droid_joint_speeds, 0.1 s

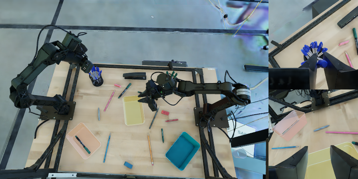R joints -11 82 52 -1 -19 10, 33 -33 213, -14 87 -48, 95 -2 -32, 28. L joints 52 68 80 -70 0 0, 215 283 283, 42 -32 -85, -62 -78 -1, 8. Camera -298 -6 1039, 42 1 -91, 5 -100 1

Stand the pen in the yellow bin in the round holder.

[0.04, -0.20, -0.17, -0.03, 0.04, 0.02, 0.64, -0.01, 0.09, -0.11, 0.20, 0.00, -0.01, 1.00]
